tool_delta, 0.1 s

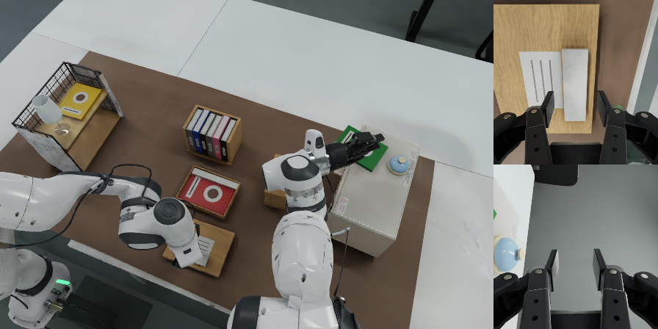R 370 850 566, 94 0 34, 0 -100 0, 38. L -181 1120 325, 0 100 0, -34 0 -94, 54. Camera 1189, 0 87 50, 100 0 0

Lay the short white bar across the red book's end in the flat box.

R500500500500500500501 L499499502500500501501
